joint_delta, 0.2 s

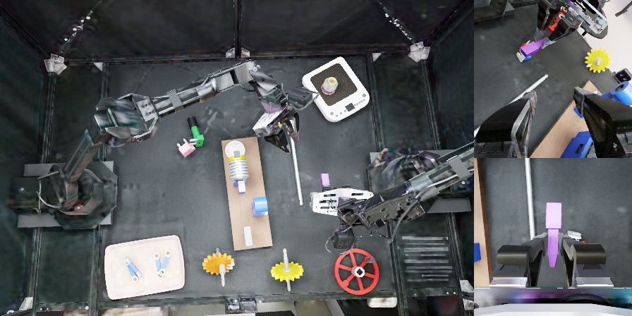R joints 27 -14 44 -25 66 -49, -28 -224 110, 37 11 -92, 1 -99 -12, 11. L joints 26 42 -35 -61 79 63, 84 -121 192, -71 -48 -51, -69 58 43, 39. Camera -158 24 1053, 23 -1 -97, -4 -100 0

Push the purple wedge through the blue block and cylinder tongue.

R474464456475469400489 L527449531420596552499
